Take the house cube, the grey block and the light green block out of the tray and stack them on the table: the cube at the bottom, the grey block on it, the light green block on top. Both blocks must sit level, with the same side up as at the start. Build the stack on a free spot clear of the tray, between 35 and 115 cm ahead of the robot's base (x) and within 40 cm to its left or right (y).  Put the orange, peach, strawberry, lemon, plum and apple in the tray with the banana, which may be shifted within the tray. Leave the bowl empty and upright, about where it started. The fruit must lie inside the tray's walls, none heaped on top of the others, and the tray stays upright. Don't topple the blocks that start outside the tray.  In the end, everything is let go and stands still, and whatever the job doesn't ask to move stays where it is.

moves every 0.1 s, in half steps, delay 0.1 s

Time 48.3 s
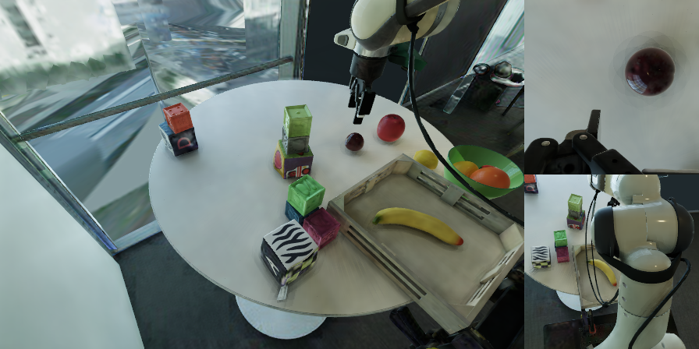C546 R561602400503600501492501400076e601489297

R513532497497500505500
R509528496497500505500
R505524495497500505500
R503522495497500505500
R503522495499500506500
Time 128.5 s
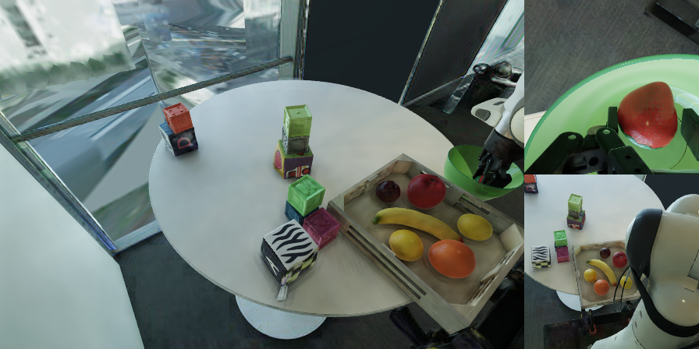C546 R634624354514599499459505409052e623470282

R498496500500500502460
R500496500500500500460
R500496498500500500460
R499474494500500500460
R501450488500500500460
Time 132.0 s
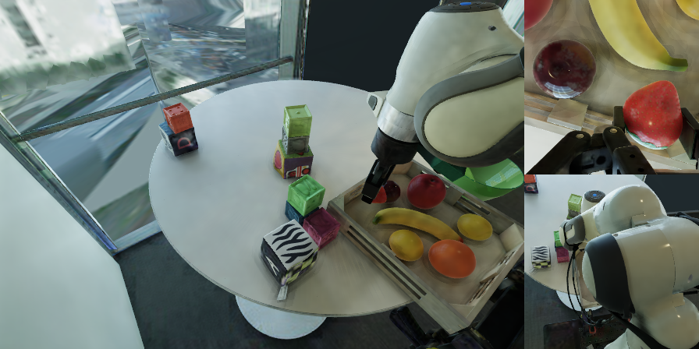C546 R556612338499600500439499421044e609467269

R479554512500506498490
R482546508500506498490
R482542508500506498490
R482538508500506498490
R482538506500506498490
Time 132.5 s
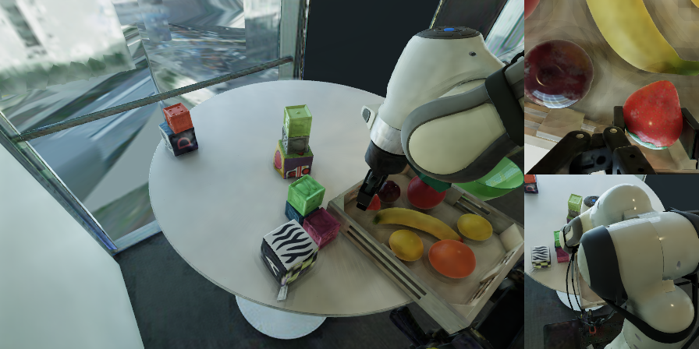C546 R556618338500600500439500421044e606470273

R484534507500506498490
R487530501500506498490
R492524498500506498490
R490520498500506498490
R490518498500506498490
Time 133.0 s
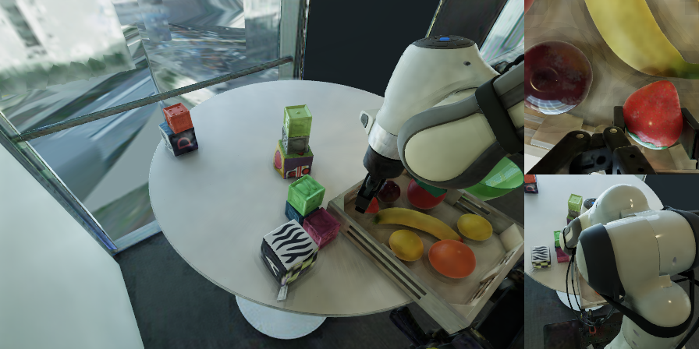C546 R556620338500600500439500421044e604471274

R490518498500506498490
R490518498
R490518498
R492516498
R494512501
R497508505
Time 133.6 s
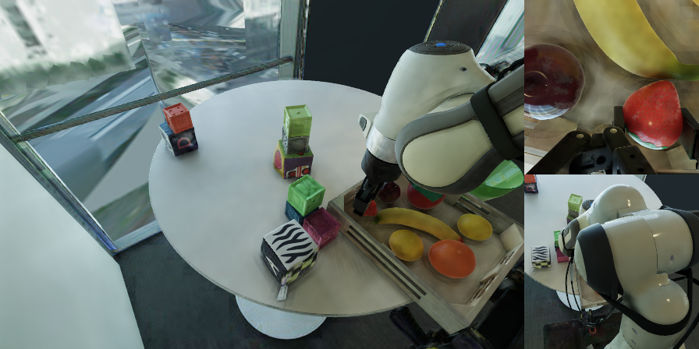C546 R555622337500600500437500423044e603472275

R498502510
R500498510
R501496506
hold
hold
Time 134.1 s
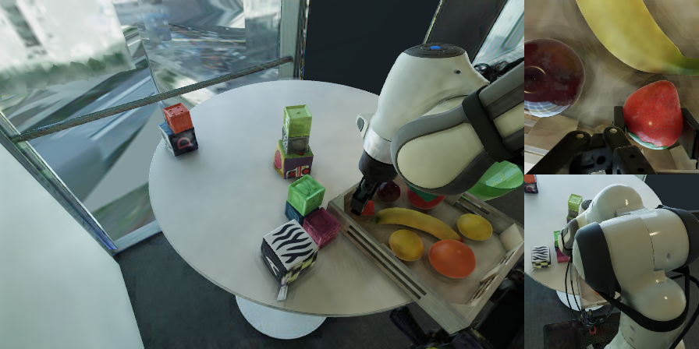C546 R554622339500600501436500423044e602472275

R503500496
R503500496
R503500496
R503500496
R503500496
R503500496
R505500497
R505500497
R502498498
R502498498
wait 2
R502498500500500500514
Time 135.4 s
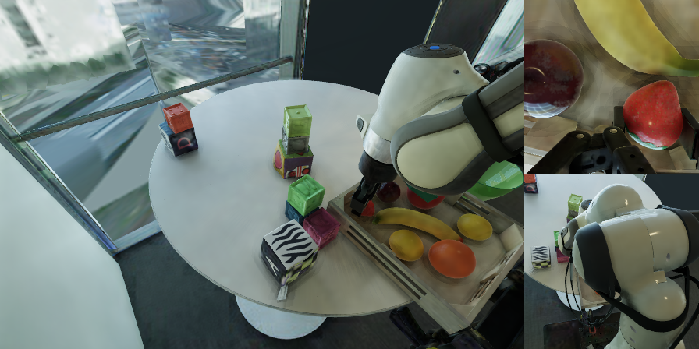C546 R554622338500600500436500423044e602472275

R502498500500500500513
R502498500500500500513
R502498500500500500508
hold
hold
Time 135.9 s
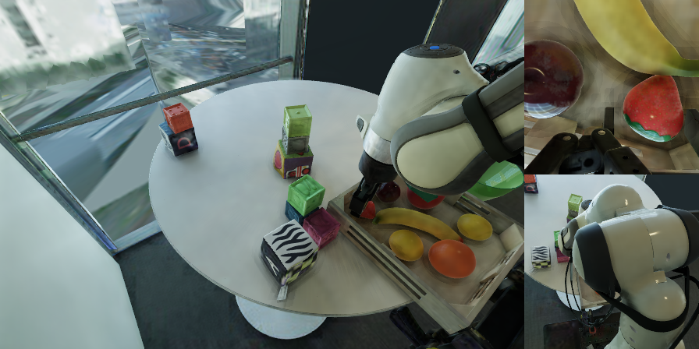C546 R554622338500600500436500423057e602472275

hold
hold
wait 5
R503472496
R506446493
R503406495500500502531
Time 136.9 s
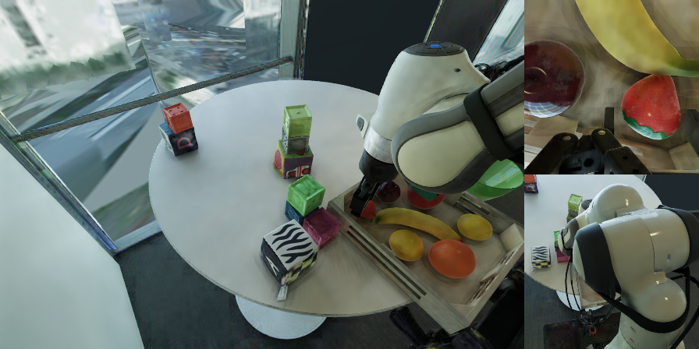C546 R555621338501600500437500423057e604471274

R501374496500500502531
R501368496500500502529
R500376498502500502520
R498408498502502500512
R498440498
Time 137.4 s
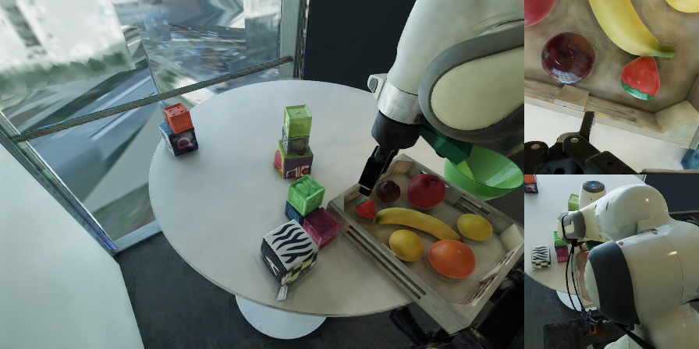C546 R555598338500600500438500422088e614464264

R496474499
R496494499
R494506501
R494508501
R493508503
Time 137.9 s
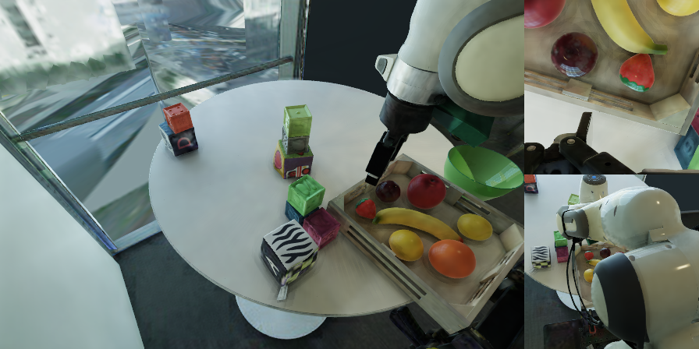C546 R555594338500600500438500422088e617463260

R493508503
R493508503
R493508503
R493506503
R491504502
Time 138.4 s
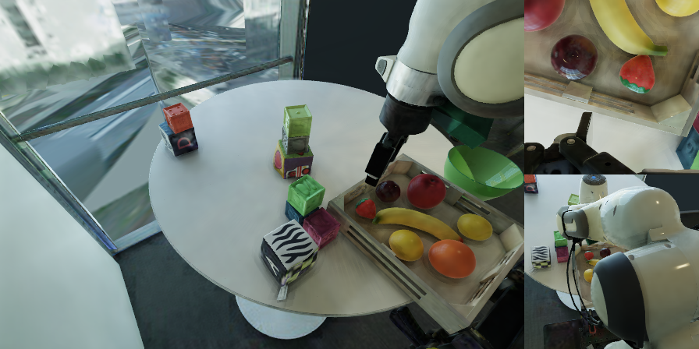C546 R555594338501600500436500423088e617463261

R491500504
R491498504
R495498505
R497500504
hold
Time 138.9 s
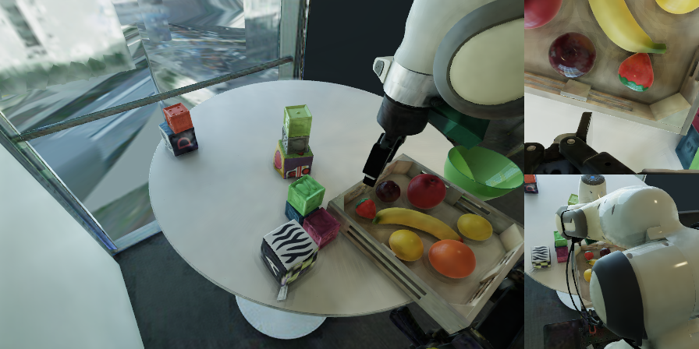C546 R554595338501600500436500423088e616463261

hold
hold
hold
hold
hold
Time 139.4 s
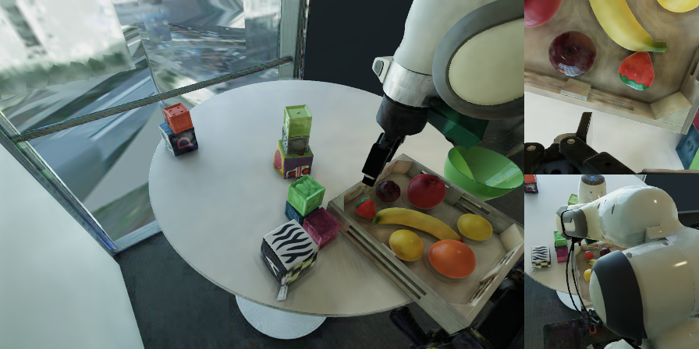C546 R554595338501600500436500423088e616463261

hold
hold
hold
hold
hold
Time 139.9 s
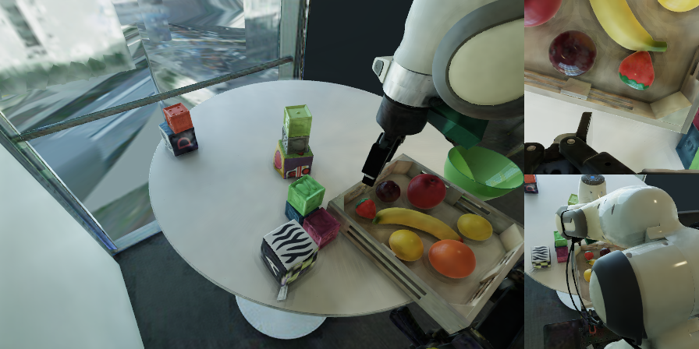C546 R554595338500600500436500423088e616463261

hold
hold
hold
hold
hold
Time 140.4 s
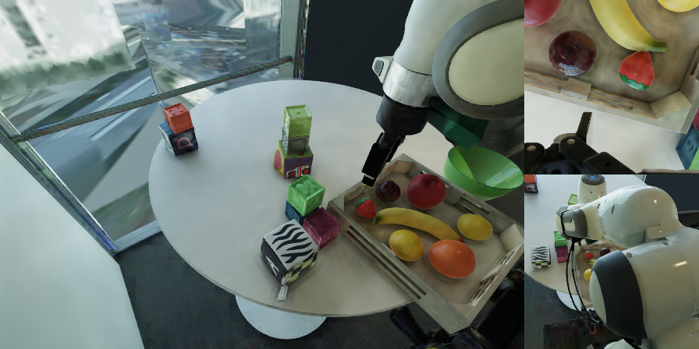C546 R554595338500600500436500423088e616463261

done
